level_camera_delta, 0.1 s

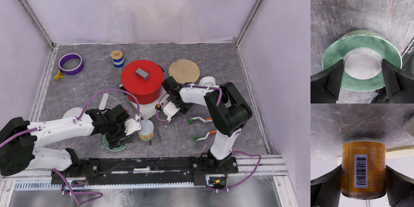R 180 857 506, 30 86 41, -72 -8 69, 66. L -166 861 270, 26 96 8, 31 -1 -95, 67. Camera 903, 1 88 47, 100 -1 0

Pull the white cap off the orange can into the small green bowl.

R516505490499501488459 L500504499500503501459
